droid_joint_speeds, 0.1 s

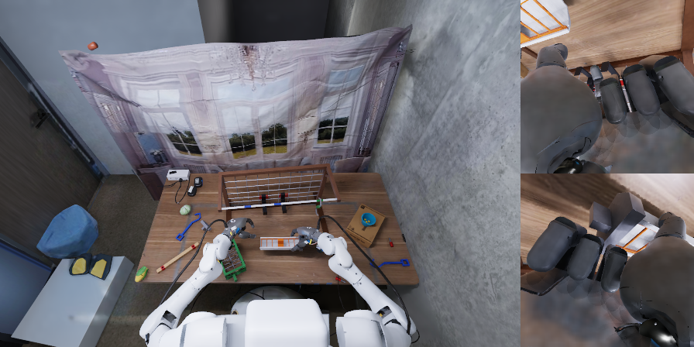R joints -57 -47 -20 -131 -30 -31 49, 439 -103 123, -24 32 -92, -96 3 27, 61, tips -58 -134 232, -57 -213 233, -17 -147 130, 6 -146 128, 25 -145 122. L joints 57 49 21 -135 26 37 -27, 488 104 176, -1 -37 -93, 97 21 -10, 42, tips -82 140 219, -82 192 220, -37 148 124, -17 150 124, 3 154 118. Camera -89 39 1346, 63 2 -77, 0 -100 -3

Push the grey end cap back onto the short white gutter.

[-0.15, -0.01, 0.13, -0.05, 0.02, -0.02, -0.08, 0.80, 0.000, 0.000, 0.000, 0.000, 0.000, 0.000, 0.000, 0.000, 0.000, 0.000, 0.000, 0.000, 0.000, 0.000, 0.000, 0.31, 0.00, -0.37, 0.20, -0.18, -0.23, 0.26, 0.49, 0.000, 0.000, 0.000, 0.000, 0.000, 0.000, 0.000, 0.000, 0.000, 0.000, 0.000, 0.000, 0.000, 0.000, 0.000]
